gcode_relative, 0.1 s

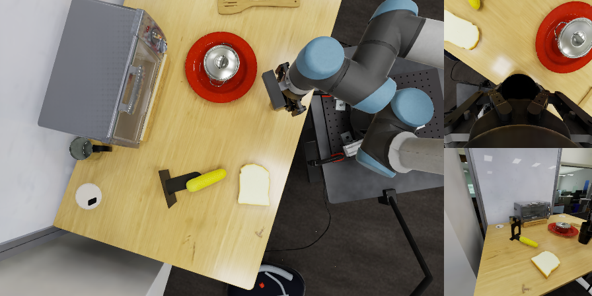R 354 -93 163, 0 0 -100, 20 -98 0, 72. Camera 569 70 921, -1 -5 -100, -99 15 0

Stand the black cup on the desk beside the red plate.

G91 G1 X-11.6 Y-25.8 Z-1.3 A0.0 B0.0 C0.0 S32.3
